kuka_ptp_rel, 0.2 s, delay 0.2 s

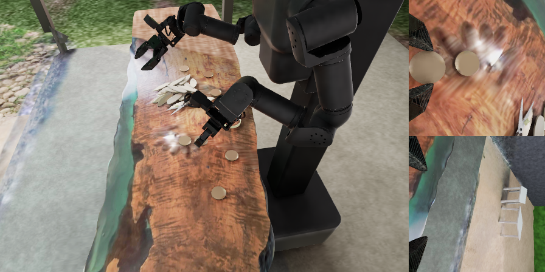R joints 7 -8 -18 -116 10 46 41, 492 -324 179, 79 24 -56, 28 -96 -1, 95. L joints 16 12 -36 -128 -28 77 -26, 257 39 50, 32 -30 -90, -68 -73 0, 53. Camera 371 778 917, -11 -65 -75, -99 17 0

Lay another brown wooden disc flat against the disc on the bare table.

L: PTP_REL {A1 0.10, A2 -1.29, A3 0.16, A4 2.72, A5 0.33, A6 -2.19, A7 1.27}
L: GRIP(39.6)
